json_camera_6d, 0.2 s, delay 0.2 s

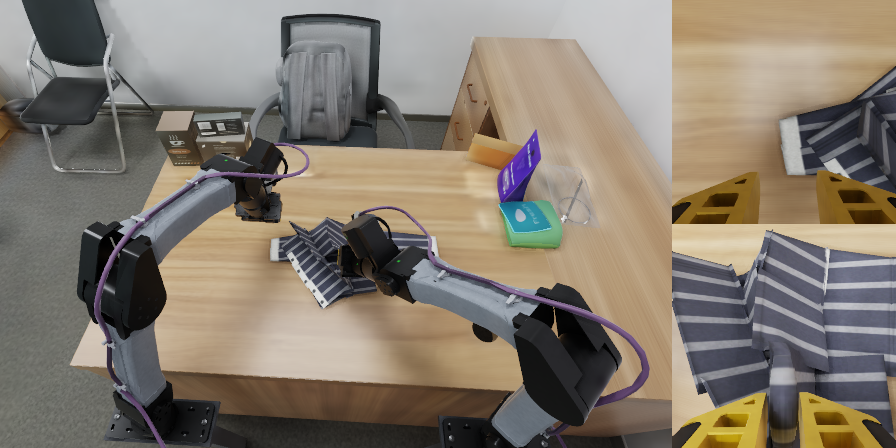R 31 73 804, -31 -5 95, 95 6 32, 11. L -169 -22 850, 1 25 97, 100 5 -3, 25. Camera 818, 0 -58 -81
{"right": {"position": [0.031, 0.073, 0.804], "rotation": [0.074, -0.997, -0.028, 0.947, 0.062, 0.315], "gripper": 0.011}, "left": {"position": [-0.169, -0.022, 0.850], "rotation": [0.060, -0.968, 0.244, 0.998, 0.054, -0.028], "gripper": 0.025}}

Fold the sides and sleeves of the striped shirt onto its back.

{"right": {"position": [0.077, 0.070, 0.812], "rotation": [0.183, -0.983, 0.013, 0.882, 0.169, 0.440], "gripper": 0.000}, "left": {"position": [-0.168, -0.022, 0.850], "rotation": [0.060, -0.968, 0.243, 0.998, 0.054, -0.029], "gripper": 0.026}}
